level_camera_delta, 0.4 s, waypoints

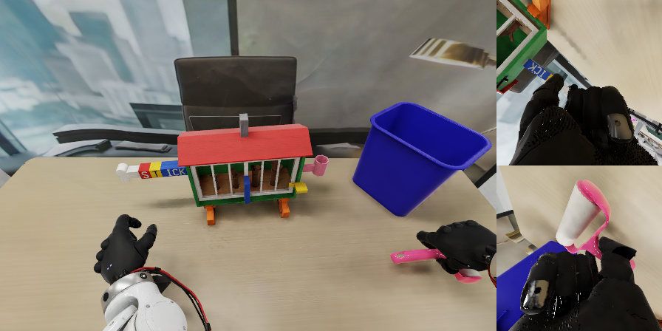R 434 534 223, 2 100 -1, -5 -1 -100, 19, tips -19 -137 202, -15 -161 196, -21 -125 110, -6 -125 109, 8 -117 98. L -236 474 265, 27 32 91, -96 6 27, 22, tips -12 128 204, -3 156 196, -19 123 108, -9 124 94, 8 116 92. Camera 612, 0 72 69, 100 0 0

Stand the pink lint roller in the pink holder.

R418423504522467468481i500500500 L500500500500500500502t500500500i500500500r500500500
